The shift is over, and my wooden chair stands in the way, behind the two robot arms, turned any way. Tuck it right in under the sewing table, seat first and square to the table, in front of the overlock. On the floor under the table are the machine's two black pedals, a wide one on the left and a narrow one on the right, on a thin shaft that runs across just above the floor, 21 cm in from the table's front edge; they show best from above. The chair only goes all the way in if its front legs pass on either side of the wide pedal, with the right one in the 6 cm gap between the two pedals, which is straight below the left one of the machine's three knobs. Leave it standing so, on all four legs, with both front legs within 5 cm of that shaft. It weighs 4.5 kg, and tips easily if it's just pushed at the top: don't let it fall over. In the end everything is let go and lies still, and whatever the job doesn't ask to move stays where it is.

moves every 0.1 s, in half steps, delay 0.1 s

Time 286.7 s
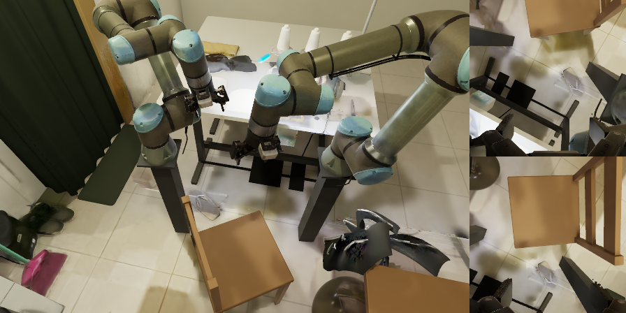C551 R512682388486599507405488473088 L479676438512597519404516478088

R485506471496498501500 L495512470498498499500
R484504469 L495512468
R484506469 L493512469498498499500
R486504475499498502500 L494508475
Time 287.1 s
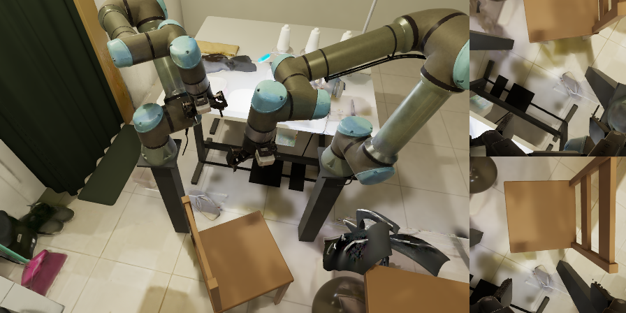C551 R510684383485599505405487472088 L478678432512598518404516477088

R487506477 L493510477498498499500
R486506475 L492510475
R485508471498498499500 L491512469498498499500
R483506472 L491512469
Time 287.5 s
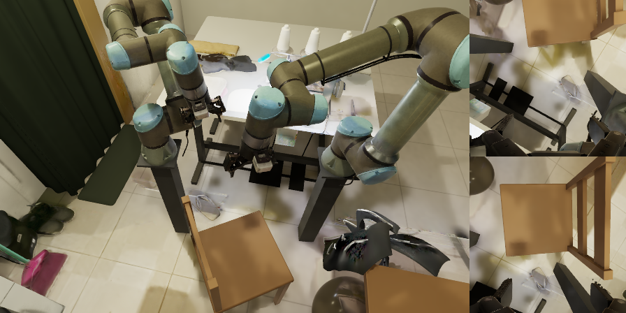C551 R508685378485599504405487471088 L477680427513598517405517475088

R485506471496498501500 L491512469498498499500
R484508469 L491512471
R484508469496498501500 L491512471496498499500
R488506474 L493510477
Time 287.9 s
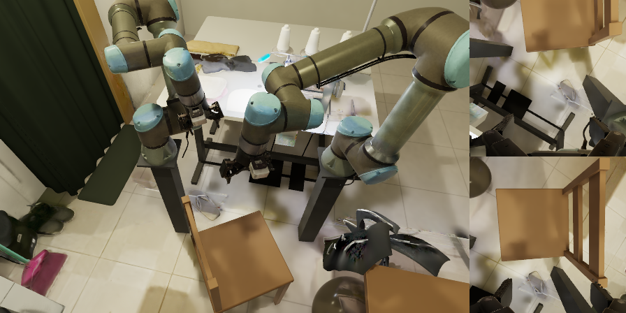C551 R505686373484599502406486470088 L475682422513598515405517474088

R489506476 L491510476
R486508475498498501500 L491512476500498500500
R485510471 L489514472498498499500
R485510471 L491514471
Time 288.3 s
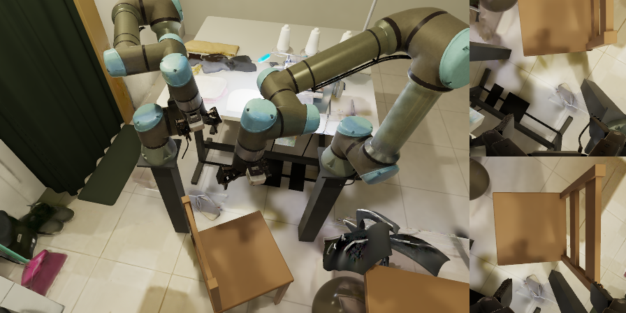C551 R503688369484599501406485469088 L474684417514598514405517473088

R485510471498498501500 L491514471498498499500
R485510471 L491514471
R484510469 L489514472498498499500
R488506474498498501500 L491512478
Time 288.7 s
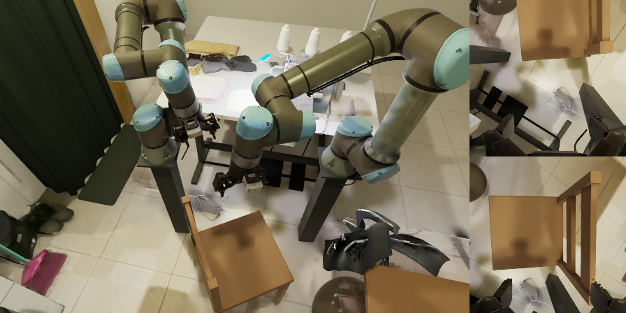C551 R500690363484599500406485469088 L472686412514598513406517472088

R487508477 L491514478
R489510476 L493514477498498501500
R485514471498498501500 L489516472498496499500
R485512471 L490516474
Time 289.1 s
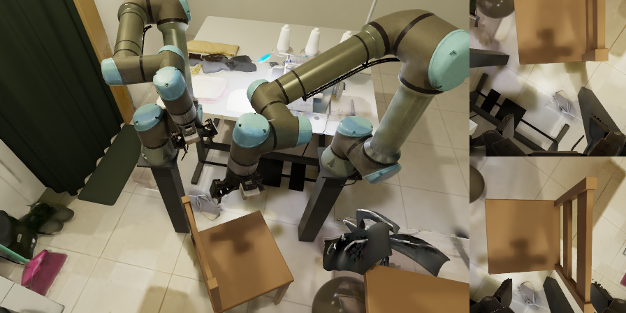C551 R498692359484599499407485468088 L470689408514598512406517470088

R485512471496498501500 L489518472
R487512471 L492518473498498499500
R487512471496498501500 L490516474
R489510476 L492512480
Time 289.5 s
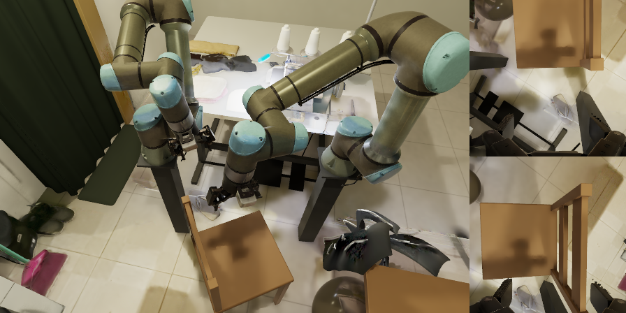C551 R496694354484599497407484467088 L469692403515598510407518468088

R489510478 L492514480
R487512477498498501500 L491518478498498499500
R486514473 L490520474
R485516471 L490518474
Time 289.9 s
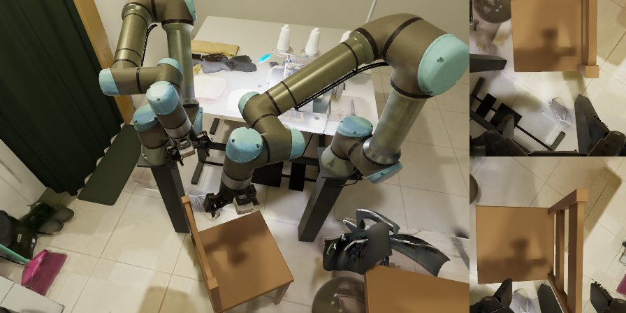C551 R494696350483599496407483466088 L467695399516598509407518467088

R487516471498498501500 L491518476498498499500
R487516472 L491520476
R487514472496496501500 L491520476
R489512478 L494516479
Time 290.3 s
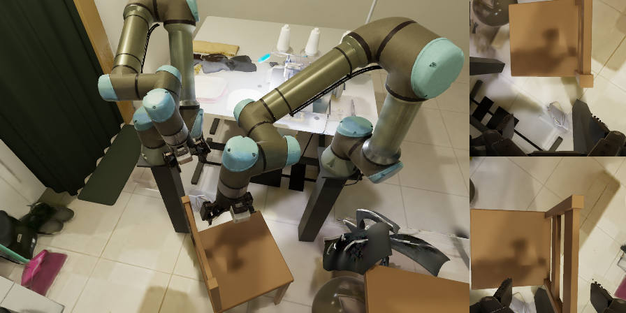C551 R491699345483598495408482465088 L465698394516598508408518466088

R489512478 L492516480499498498500
R489514476 L492518480
R487518472 L491520476
R486518475 L491520478498500501500
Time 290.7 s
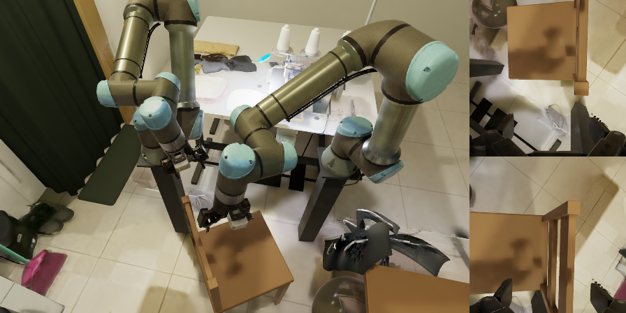C551 R490702341483598494408482465088 L464701390517598508408519465088

R486518475 L491520476
R486518475 L491522478
R488518474 L491522476499498498500
R490514480 L490518482
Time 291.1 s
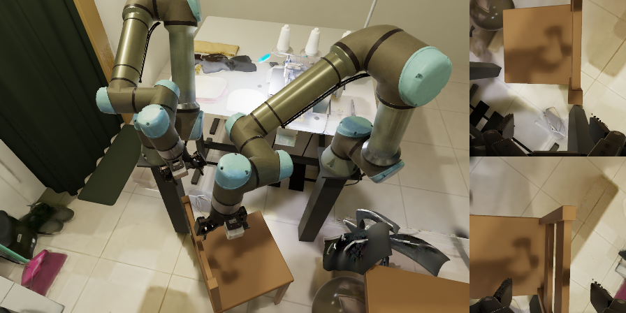C551 R487706337483598494408482465088 L462705386517598507408518465088

R490514480 L492516481
R489518478 L492518481
R489520476 L491522478
R489520476 L490522480
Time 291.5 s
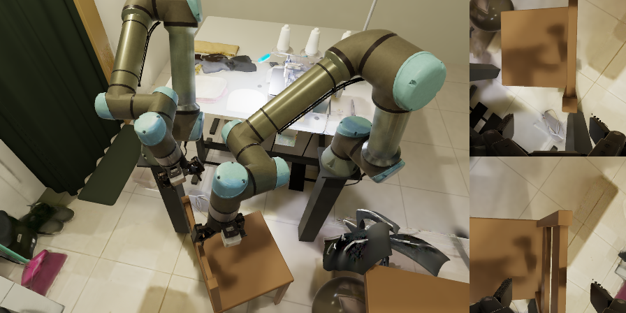C551 R486709333483598494408482465088 L460708382517598507408519464088

R489518478 L492520480
R490518480 L490518482
R491514484 L493516485
R492512486 L494514487
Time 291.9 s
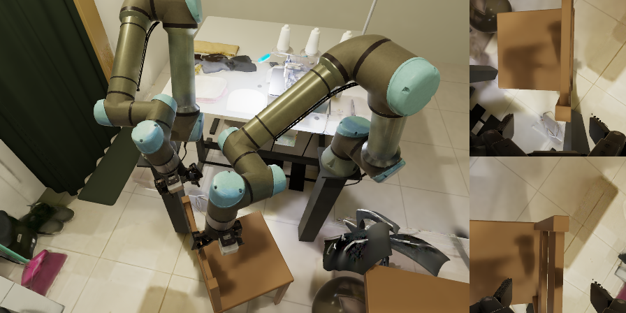C551 R484712330483598494408482465088 L459711379518598507408519464088

R494512487 L495514489
R494512487 L495514489
R495510489 L495512491
R495510489 L495510491
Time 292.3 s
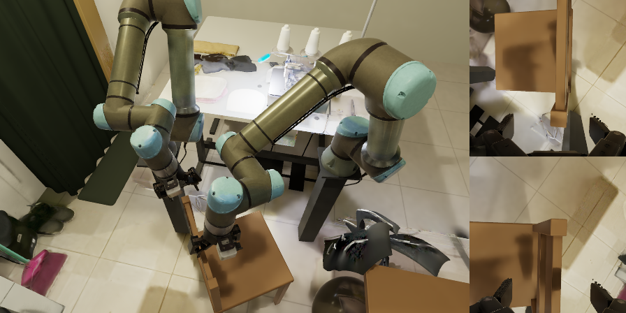C551 R483714327483598494408482465088 L458714376518598507408519464088

R495508491 L495510491
R495508491 L496510493
R495506491 L496508493
R495508491 L496506495
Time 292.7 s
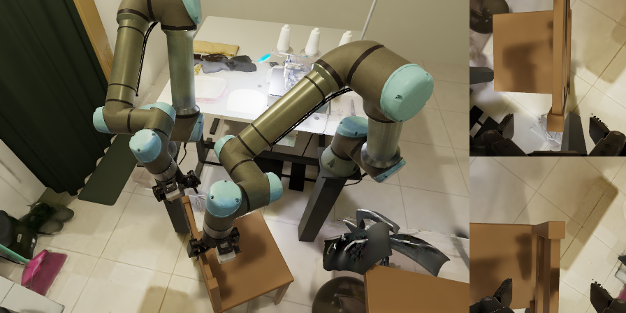C551 R482715326483598494408482465088 L457715375518598507408519464088

R496506493 L496506495
R496506495 L496506495
R499502496 L497504497
R498502494 L499504496
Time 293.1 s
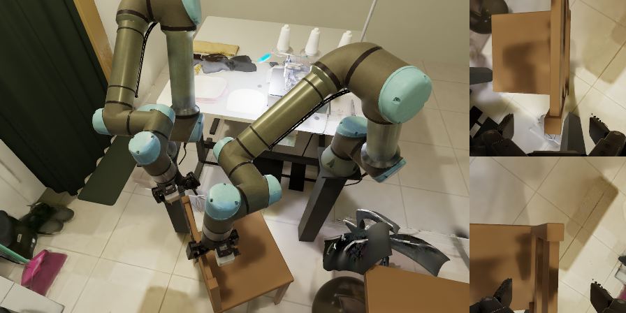C551 R482716325483598494408482465088 L457716374518598507408519464088

R496502495 L499504496
R496504495 L499504496
R497504497 L497504497
R496504495 L497504497
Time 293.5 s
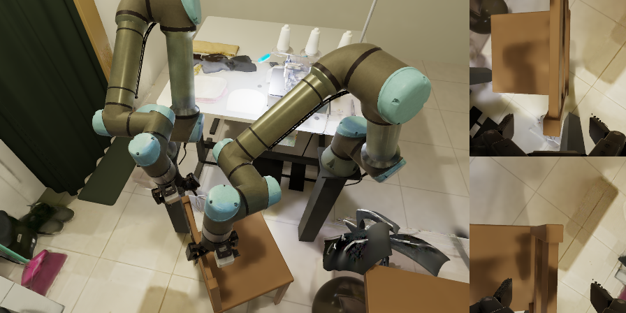C551 R482717325483598494408482465088 L457717374518598507408519464088

R496504495 L497504497
R498504494 L499504496
R499504496 L497504497
R496504495 L497506497
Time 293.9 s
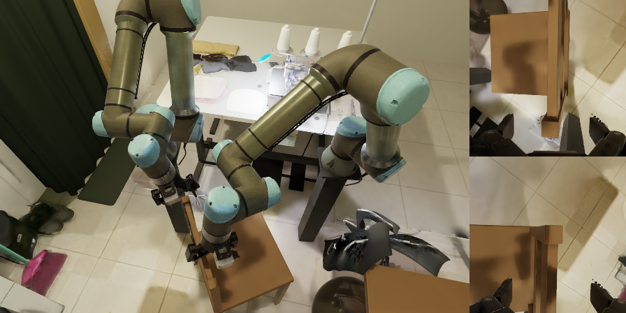C551 R482718324483598494408482465088 L457717373518598507408519464088

R496504495 L497504497
R496504495 L499506496
R499504496 L499502498
hold
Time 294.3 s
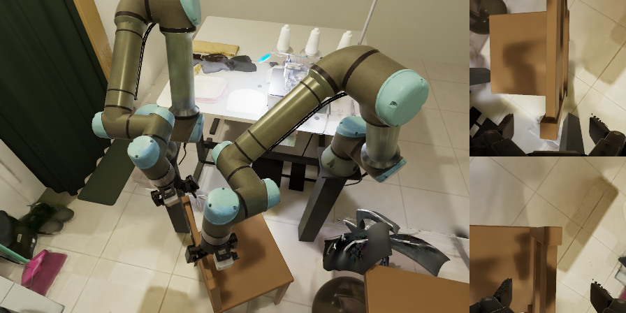C551 R481718323483598494408482465088 L456718372518598507408519464088

hold
hold
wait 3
R499510498500500500472 L501512498498500501473
R499522496500500500472 L501524498498500501473
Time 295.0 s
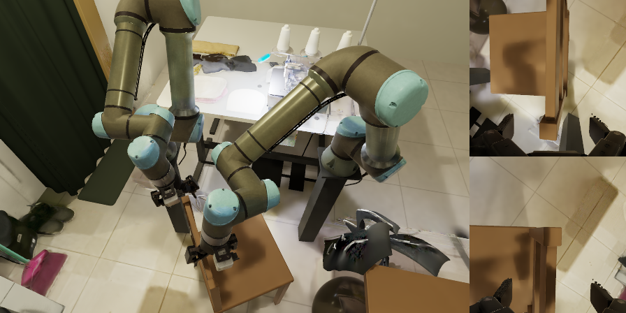C551 R481719323483598494408482465087 L456718372517598507408519464087

R501532496500500500474 L504534499500500500474
R503534497500500500491 L504534499500500500489
R502522499 L504522499
R502522499 L504522499
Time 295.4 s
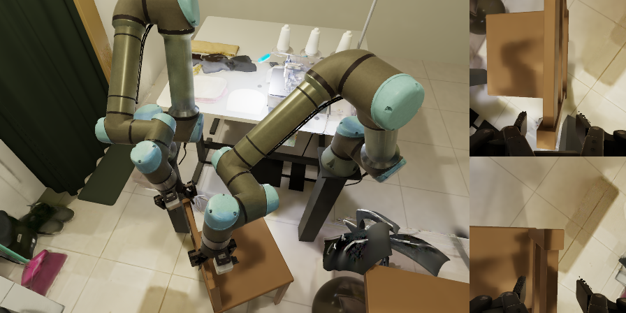C551 R481724322483598493408481465060 L457724372517598506408518464060

R501526498 L504526499
R501534498 L504534499
R501534498 L504534499
R502522499 L504522499
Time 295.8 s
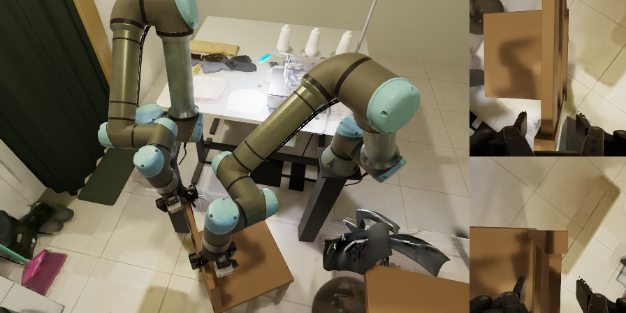C551 R481729322483598493408481465060 L457729371517598506408518464060

R501522498 L504522501
R501526496 L506524498
R501534496 L506536500
R501534496 L506536498
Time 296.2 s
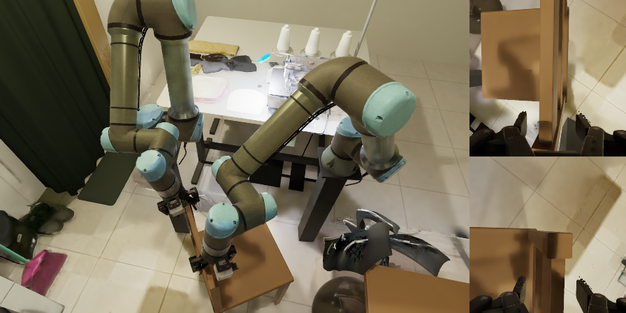C551 R481733321483598493408481465060 L458733371517598506408518464060

R499534496 L506534500
R499530498 L506528498
R509524502 L498522499
R516518506 L486518496
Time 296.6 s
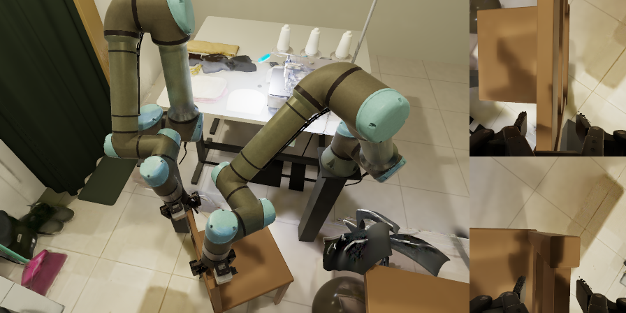C551 R481738320483598493408481465060 L458739371517598506408518464060

R521512508499498498500 L486508494
R519502507 L490502495501498502500
R518494505499494498500 L496498495501494502500
R519496507501492498500 L499500496499492502500
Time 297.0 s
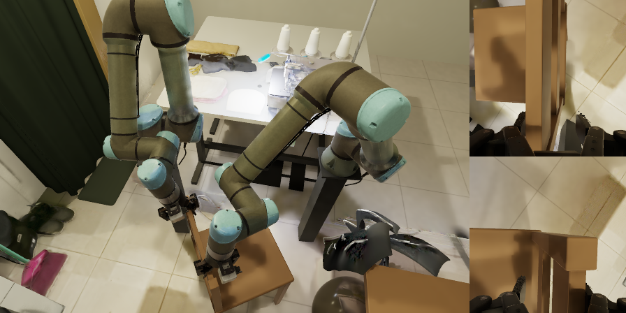C551 R484740321483598493409482464061 L456739370516598506409517463060

R526500509501488498500 L503502495499488502500
R531502512501486498500 L504500493499486502500
R535500512501484498500 L504498493499484502500
R533498513501484498500 L504496493499486502500
